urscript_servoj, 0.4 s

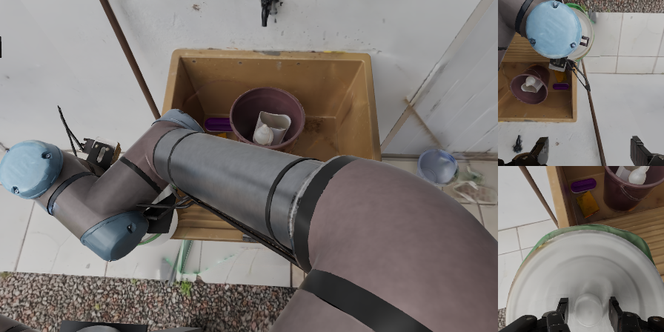R joints 145 -53 91 -132 -100 -110, 319 302 488, 16 -5 -99, -25 -97 0, 47. L joints 73 -126 112 -102 -83 -15, 370 364 896, 46 -1 -89, 0 100 -1, 87. Camera 107 17 1201, 39 4 -92, 5 -100 -2
servoj([2.5228, -0.9202, 1.5931, -2.2995, -1.7393, -1.9257]) # right
rq_move(120) # right
servoj([1.2685, -2.2069, 1.9549, -1.7756, -1.4412, -0.2647]) # left
rq_move(1) # left

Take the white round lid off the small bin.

servoj([2.5220, -0.9295, 1.5965, -2.2965, -1.7396, -1.9248]) # right
